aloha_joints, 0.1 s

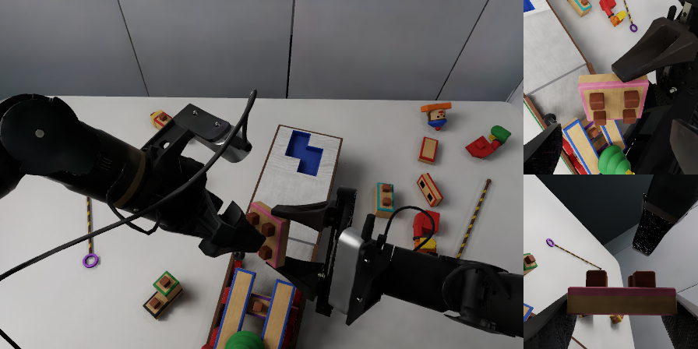R joints 41 74 -17 -36 -49 -34, 181 -15 229, 37 92 -15, 58 -10 81, 63. L joints -35 70 -61 -35 60 17, 179 44 274, 9 -64 -77, -67 -61 42, 81. Camera -35 5 665, 58 1 -81, 1 -100 0
[-0.614, 1.230, -1.069, -0.606, 1.041, 0.301, 0.87, 0.723, 1.298, -0.299, -0.633, -0.851, -0.588, 0.67]

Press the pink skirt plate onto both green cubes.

[-0.617, 1.234, -1.071, -0.605, 1.034, 0.303, 0.87, 0.724, 1.301, -0.299, -0.635, -0.856, -0.582, 0.53]
